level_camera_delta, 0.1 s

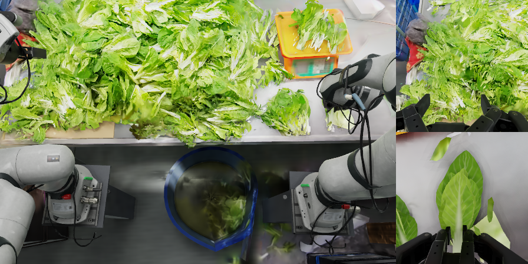R 562 1179 477, -1 100 -7, 99 0 -15, 22. L -523 814 515, 3 89 45, 100 -1 -5, 89. Camera 1193, 0 95 31, 100 0 0

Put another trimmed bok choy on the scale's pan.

R500500500500500500506
